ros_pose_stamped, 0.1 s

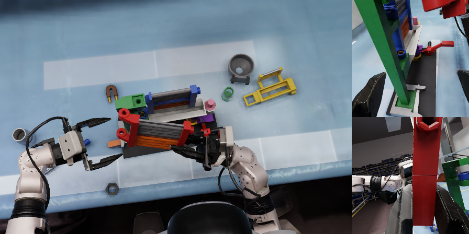R 236 23 228, 24 87 42, 95 -13 -28, 19. L 273 169 171, 27 -92 -30, -96 -26 -6, 82. Camera 86 37 952, 28 -3 -96, -10 -100 0
right_pose: {position: {x: 0.2359, y: 0.0232, z: 0.2277}, orientation: {x: -0.473, y: -0.256, z: -0.583, w: 0.609}}
right_gripper: {position: 0.0191}
left_pose: {position: {x: 0.2730, y: 0.1687, z: 0.1711}, orientation: {x: 0.630, y: -0.503, z: 0.485, w: 0.339}}
left_gripper: {position: 0.0823}

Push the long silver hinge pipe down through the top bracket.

right_pose: {position: {x: 0.2314, y: 0.0203, z: 0.2099}, orientation: {x: -0.483, y: -0.291, z: -0.639, w: 0.524}}
right_gripper: {position: 0.0000}
left_pose: {position: {x: 0.2734, y: 0.1698, z: 0.1718}, orientation: {x: 0.630, y: -0.503, z: 0.485, w: 0.339}}
left_gripper: {position: 0.0833}
